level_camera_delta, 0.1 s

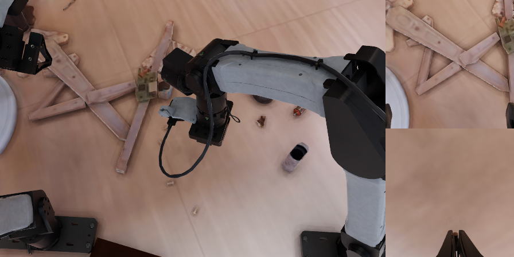R 44 653 328, 5 100 -5, 32 3 95, 6. L -311 460 402, 11 87 48, 97 0 -24, 97. Camera 709, 0 88 48, 100 0 0

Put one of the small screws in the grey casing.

R538474497503512504494 L500500500500500500501
